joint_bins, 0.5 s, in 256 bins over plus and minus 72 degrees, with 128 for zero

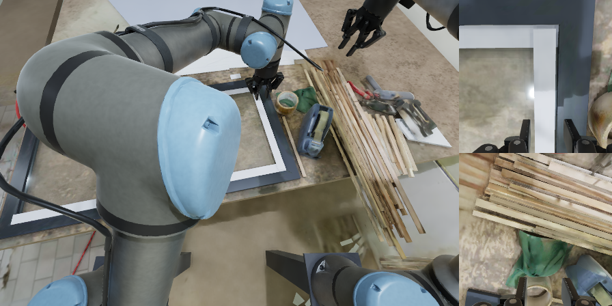R joints -91 -122 -65 -87 100 64, 694 -400 221, -7 15 -99, -91 -42 0, 37. L joints -114 -134 -67 -72 88 -35, 629 -135 72, -3 -3 -100, 20 -98 2, 35. Camera 121 -1 650, 41 -1 -91, -1 -100 1

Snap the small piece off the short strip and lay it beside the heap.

128 128 128 128 128 128 106 128 130 131 123 128 128 104
